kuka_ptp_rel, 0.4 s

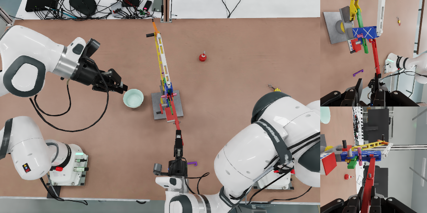R joints 70 30 48 -121 -78 59 61, 75 -46 271, 100 -4 -3, 3 1 100, 17. L joints -58 -54 9 -155 -33 130 -33, 195 168 443, -7 -71 -70, 1 -70 71, 25. Camera -124 9 1060, 38 3 -93, 2 -100 -3

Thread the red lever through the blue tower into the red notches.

R: PTP_REL {A1 -0.07, A2 0.08, A3 0.08, A4 -0.03, A5 -0.04, A6 -0.02, A7 0.06}
R: GRIP(0.0)
L: GRIP(25.3)
